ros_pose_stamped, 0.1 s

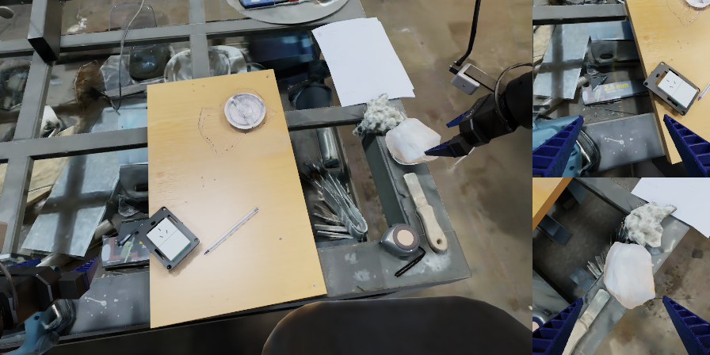R 491 -335 93, 26 41 -88, 70 -70 -12, 103. L 264 369 126, 63 -13 -77, -6 -99 12, 103. Camera 134 45 668, 44 -2 -90, -5 -100 0
right_pose: {position: {x: 0.4915, y: -0.3347, z: 0.0933}, orientation: {x: -0.901, y: -0.357, z: -0.200, w: 0.147}}
right_gripper: {position: 0.1028}
left_pose: {position: {x: 0.2635, y: 0.3692, z: 0.1256}, orientation: {x: 0.940, y: -0.011, z: 0.334, w: 0.066}}
left_gripper: {position: 0.1034}

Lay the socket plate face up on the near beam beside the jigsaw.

right_pose: {position: {x: 0.4849, y: -0.3480, z: 0.1343}, orientation: {x: -0.900, y: -0.358, z: -0.201, w: 0.145}}
right_gripper: {position: 0.1034}
left_pose: {position: {x: 0.2771, y: 0.3382, z: 0.1167}, orientation: {x: 0.960, y: 0.071, z: 0.265, w: 0.052}}
